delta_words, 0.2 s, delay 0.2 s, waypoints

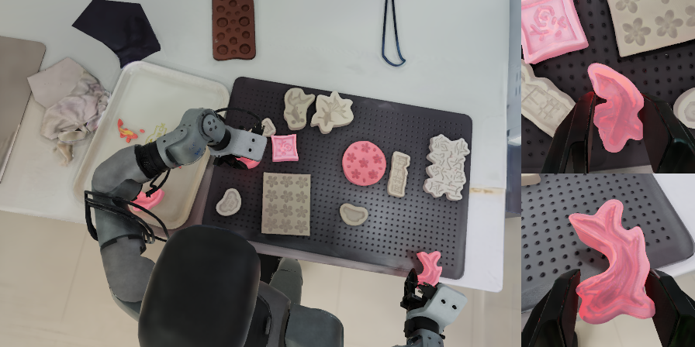R 341 723 -64, 36 60 71, 88 2 -47, 43. L -29 715 190, 46 87 -16, -31 -1 -95, 31. Camera 774, 0 98 22, 100 0 0

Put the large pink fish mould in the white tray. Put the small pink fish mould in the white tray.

R left 3 up 7 away 4 ccw 2 tipright 1 close 19 L up 4 cw 1 close 16
